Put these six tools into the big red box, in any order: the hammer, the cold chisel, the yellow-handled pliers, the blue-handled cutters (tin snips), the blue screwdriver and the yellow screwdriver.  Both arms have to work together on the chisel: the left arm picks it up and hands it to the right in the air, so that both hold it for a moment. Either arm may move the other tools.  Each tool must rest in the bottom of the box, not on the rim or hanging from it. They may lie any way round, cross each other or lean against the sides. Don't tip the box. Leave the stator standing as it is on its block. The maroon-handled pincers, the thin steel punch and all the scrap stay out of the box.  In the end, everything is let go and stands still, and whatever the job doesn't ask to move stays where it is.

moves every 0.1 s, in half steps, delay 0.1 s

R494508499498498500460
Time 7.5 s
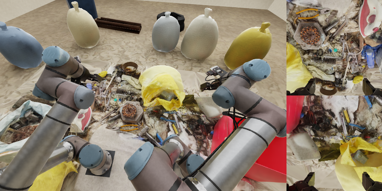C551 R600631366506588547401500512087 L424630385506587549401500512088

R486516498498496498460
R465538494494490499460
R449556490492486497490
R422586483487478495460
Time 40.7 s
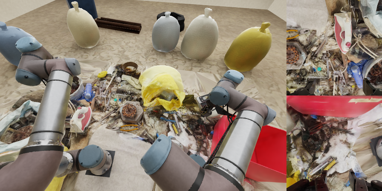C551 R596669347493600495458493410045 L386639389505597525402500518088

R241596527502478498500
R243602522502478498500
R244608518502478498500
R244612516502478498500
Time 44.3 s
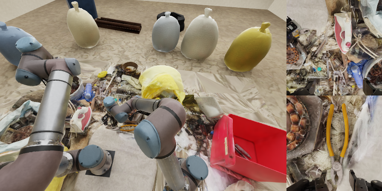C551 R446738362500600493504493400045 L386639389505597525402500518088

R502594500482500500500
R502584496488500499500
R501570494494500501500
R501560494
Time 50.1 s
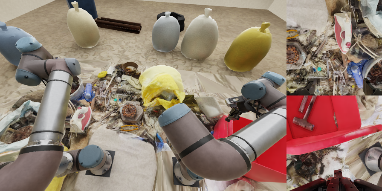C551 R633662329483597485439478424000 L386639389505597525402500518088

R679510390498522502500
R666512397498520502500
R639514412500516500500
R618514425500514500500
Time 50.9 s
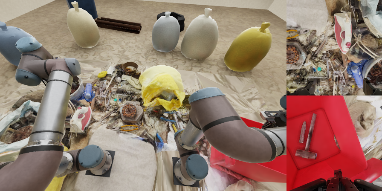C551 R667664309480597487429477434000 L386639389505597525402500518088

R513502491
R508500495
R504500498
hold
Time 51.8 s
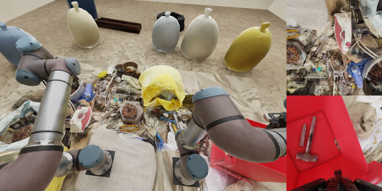C551 R670664307480597487428477434000 L386639389505597525402500518088

R453494527502494500522
R428492540504490500522
R392490562506486497514
R362488580508482497500
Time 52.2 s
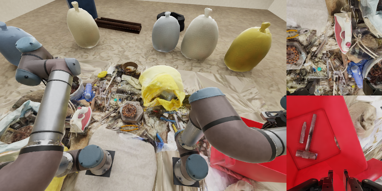C551 R665663310481597487430477433022 L386639389505597525402500518088

R335490595509478495500
R318492603511476495500
R307496608511474495500
R301502609511472495500
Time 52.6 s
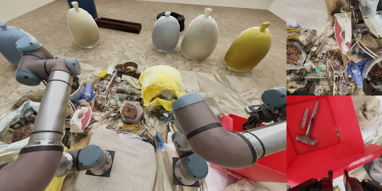C551 R648662321484598489435481426022 L386639389505597525402500518088

R297508609511470495500
R295516607511470495500
R292526600513468494500
R291536592513468492500
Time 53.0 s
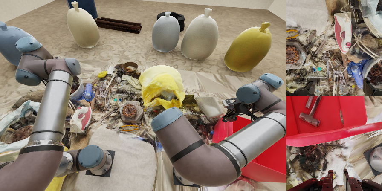C551 R624662334487599492445486418022 L386639389505597525402500518088

R288550580513468492500
R286560570513468492500
R287570560511470495500
R286578552511472495500
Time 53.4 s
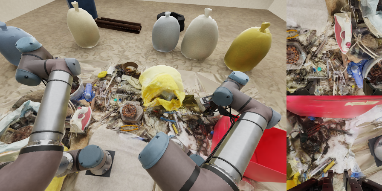C551 R599668345491600496456493411022 L386639389505597525402500518088

R288586544511474495500
R289590535509474495500
R290596529509476495500
R290600525509476495500
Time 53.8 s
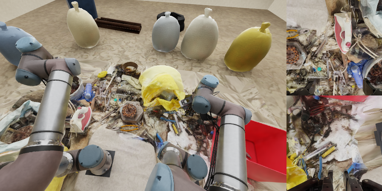C551 R573677351494600500466498406022 L386639389505597525402500518088

R291604521510476497500
R291606519509474495500
R293606517509474495500
R292608515511472495500
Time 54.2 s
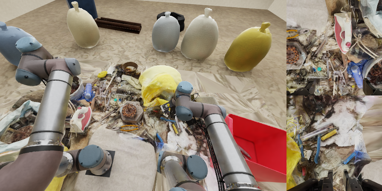C551 R548689355496600504476503403022 L386639389505597525402500518088

R292608515511472495500
R292608515511472495500
R292608513511472495500
R292608513511472495500
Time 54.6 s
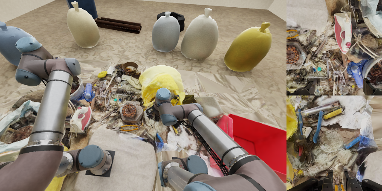C551 R524702358498600508488508401022 L386639389505597525402500518088

R292608515511472495500
R293608517511472495500
R297606516511474495500
R299606516509474495500
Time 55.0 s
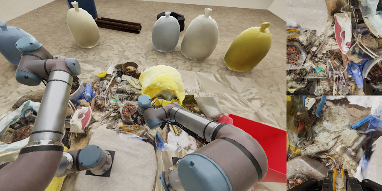C551 R499715360499599513500513401022 L386639389505597525402500518088

R314598515509476495500
R330590513509478495500
R356576512508480495500
R378564509506484495500
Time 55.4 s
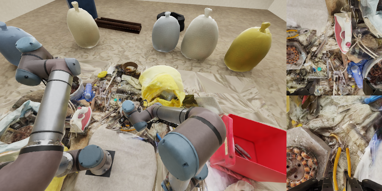C551 R476726362500599517510517402022 L386639389505597525402500518088

R408550506504488498500
R430538506504490498500
R456524503502494500500
R474514501
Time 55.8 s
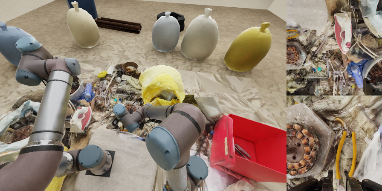C551 R464733363500598519516518403022 L386639389505597525402500518088

R486508502
R494504501
R496502500
hold
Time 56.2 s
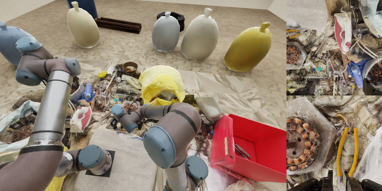C551 R462734363500598519517519403022 L386639389505597525402500518088

hold
R500510500
R500520500
R500546504
R501570508
R501590510
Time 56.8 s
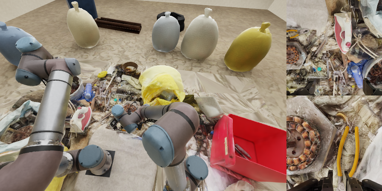C551 R461736364500598519517519403022 L386639389505597525402500518088

R502602514
R502596514
R504588514
R503574512
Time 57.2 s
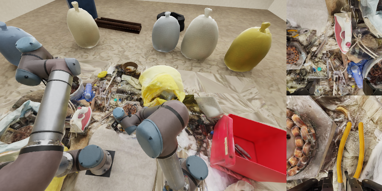C551 R461747365500598519517519403022 L386639389505597525402500518088

R503562510
R501548508
R501538506
R501528506
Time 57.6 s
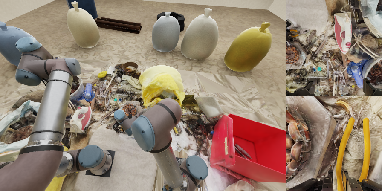C551 R462755367500598519517519403022 L386639389505597525402500518088

R500522504
R500514504
R500510502
R500506502500498500478
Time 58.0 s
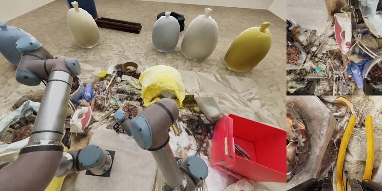C551 R462758367500598519517519403022 L386639389505597525402500518088

R500502500500498500478
R500502500500498500478
hold
R500502500500500500486
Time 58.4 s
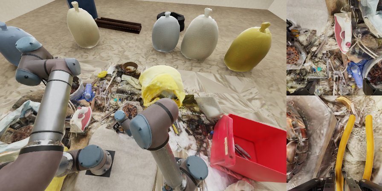C551 R462758367500598519518519403013 L386639389505597525402500518088

R500500500500500500488
R502500500500500500488
R502500500500500500488
R502492500
R500484500
R500470500
R500456498
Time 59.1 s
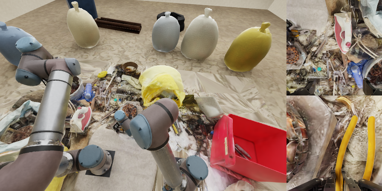C551 R462758367500598519518519404012 L386639389505597525402500518088

R500442498
R500432496
R500436496
R500444496
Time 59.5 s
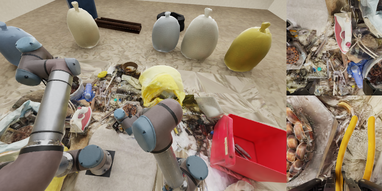C551 R462752367500598519518519403012 L386639389505597525402500518088

R500460498
R500474500
R500484500
R500490500
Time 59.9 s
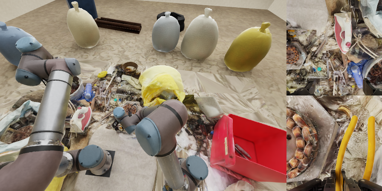C551 R462747367500598519518519403012 L386639389505597525402500518088

R500494500
hold
hold
hold
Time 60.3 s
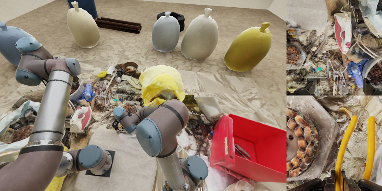C551 R462746367500598519518519404012 L386639389505597525402500518088

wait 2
R500490500
R500478500
R504444502
R508414501
R528374501
